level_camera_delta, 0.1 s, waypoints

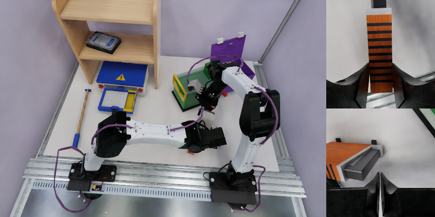R 209 780 463, -41 90 -14, 36 30 88, 1. L 159 781 324, 25 75 61, 93 0 -38, 33. Camera 888, 2 85 52, 100 -2 0

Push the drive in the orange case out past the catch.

R489500473492500503499 L499505501498499500467
